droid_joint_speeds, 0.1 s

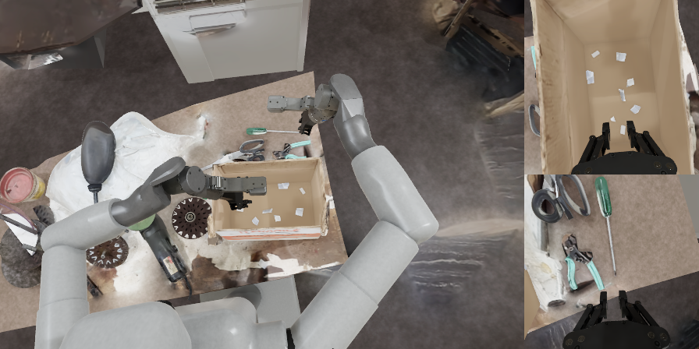R joints 89 52 -104 -62 28 21 61, 550 -333 138, 20 21 -96, 95 -29 14, 17. L joints -72 12 74 -95 -24 67 -55, 341 -137 187, -5 -46 -89, -99 14 -1, 25. Camera 170 -211 1054, 25 3 -97, -15 -99 -7

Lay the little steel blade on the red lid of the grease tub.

[0.10, -0.02, -0.18, 0.00, 0.09, -0.03, -0.05, 0.77, -0.09, -0.43, 0.84, 0.42, -2.02, 0.03, 2.22, 0.67]
